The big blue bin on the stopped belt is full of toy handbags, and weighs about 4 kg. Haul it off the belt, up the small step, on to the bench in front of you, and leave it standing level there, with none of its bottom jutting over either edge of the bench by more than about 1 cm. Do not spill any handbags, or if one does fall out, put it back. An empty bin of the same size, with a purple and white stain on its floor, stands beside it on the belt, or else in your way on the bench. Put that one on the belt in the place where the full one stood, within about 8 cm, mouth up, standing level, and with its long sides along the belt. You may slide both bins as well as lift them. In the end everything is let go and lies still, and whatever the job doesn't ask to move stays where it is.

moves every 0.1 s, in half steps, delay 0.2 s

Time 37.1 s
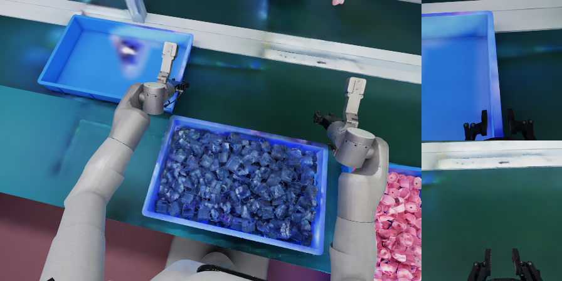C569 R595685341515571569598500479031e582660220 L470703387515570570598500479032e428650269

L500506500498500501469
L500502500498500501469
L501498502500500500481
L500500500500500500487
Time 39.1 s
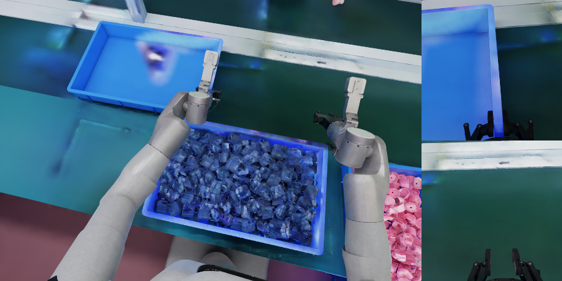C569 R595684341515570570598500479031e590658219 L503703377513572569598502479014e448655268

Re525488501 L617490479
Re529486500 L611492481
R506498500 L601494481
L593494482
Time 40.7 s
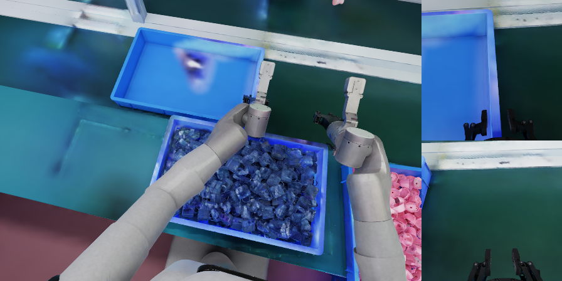C569 R595685341515570569598500479031e596655219 L543704369515571569598500479032e475648271

R487502506 L498482492
R463506517 L484468488e464510506
R443508525e484498530 L470460484e448514507
R420512533e472498541 L437458491
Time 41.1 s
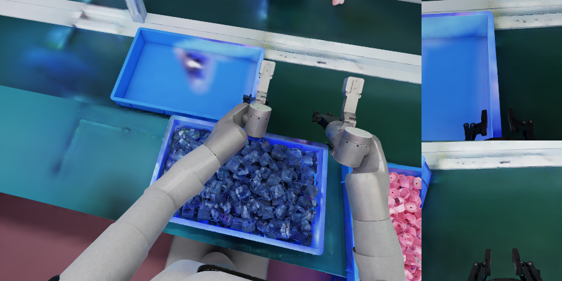C569 R594685341515571569598500479031e596655220 L542702368514571569598500479032e474649270

R416510541 L421462492
R404512544 L396470501
R401512545 L390474502
R400512543 L383476505
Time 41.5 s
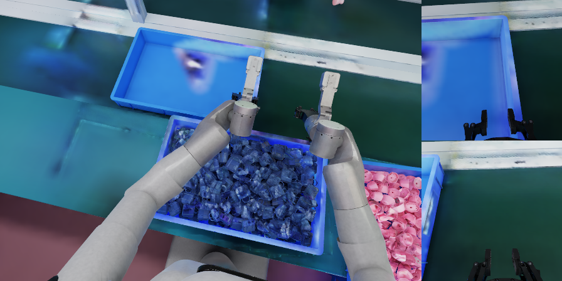C569 R579688348516571569598499479031e589655228 L529693366515571569598500479032e459653270

R400512543 L385476504
R400512543 L385476504
R402512543 L384476502
R411508538e454470551 L395480503
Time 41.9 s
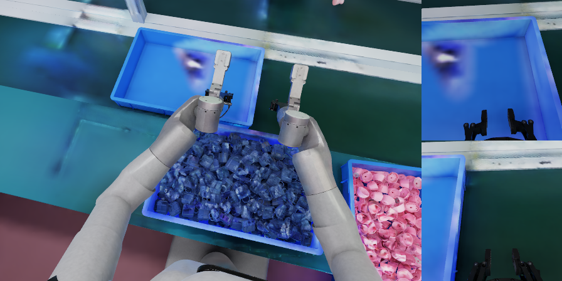C569 R563691356515570569598500479031e578654236 L509689366515571569598500479032e443656267

R420508533e462466548 L407482504
R448502528 L438488501
R463500517 L459492501e458480500
R481498507 L485496498e474484503
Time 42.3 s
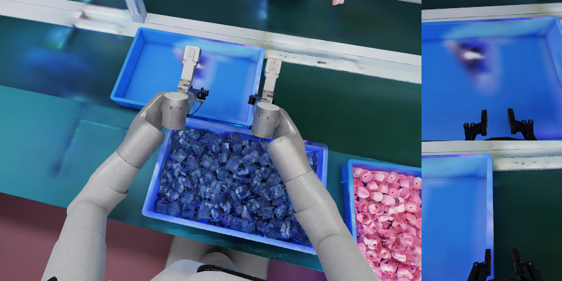C569 R545694364515571569598500479031e568649246 L487684367515571569598500479032e427654264

R490498503 L490496503
hold
hold
R496498501
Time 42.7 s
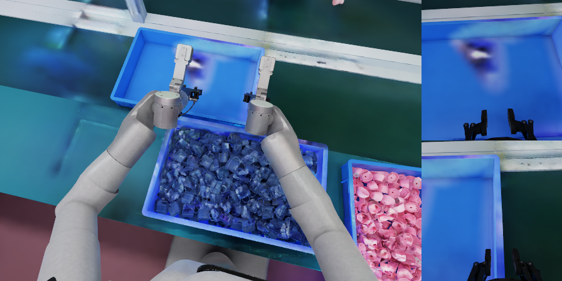C569 R542694366515571569598500479031e565647248 L483684367514571569598500480032e422652263

R496498501
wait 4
R501512504
R503524510
R506538515
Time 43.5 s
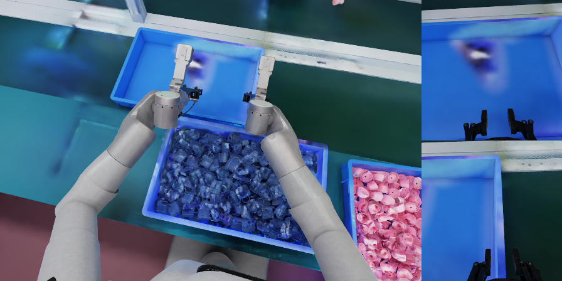C569 R542694366514570570598500479031e565647248 L483683367514571569598500479032e422652264

R508544521
R508540514e496476524
R505532509e500478521
R508518506
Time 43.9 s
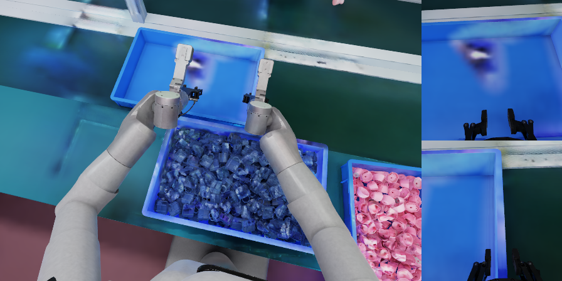C569 R542702369514571569598501479031e564645250 L483683367515571569598500479032e422652264

R507512502
R498506501500502500468
R500502500499502498468
R498500501500500500480
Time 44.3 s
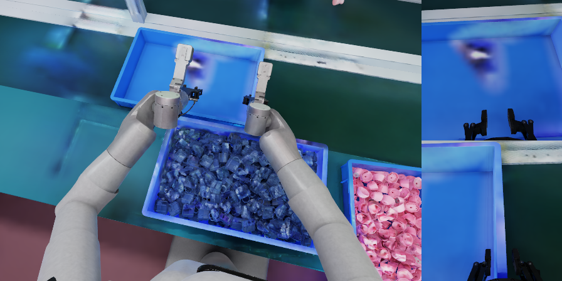C569 R543706370515571569598500479026e564643253 L483683367515571569598500479032e422652264

R502500501500500500487
R502500499500500500486
R502500499500500500486
R502496499
R504490499
R518484497
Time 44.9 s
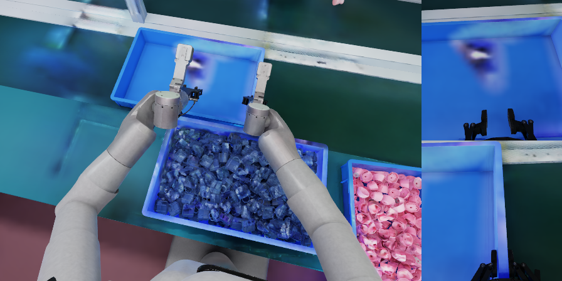C569 R543706370515571569598500479014e564642253 L483683367515571569598500479032e422652264

R530478496e541498499
R560480491e560500491
R583478493
R606490486
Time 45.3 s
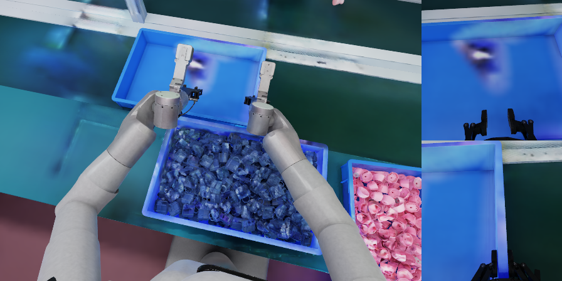C569 R545703368513571569598501479014e569643251 L483683367515571569598500479032e422652264

R617498481
R625498479
R629498477
R631498477
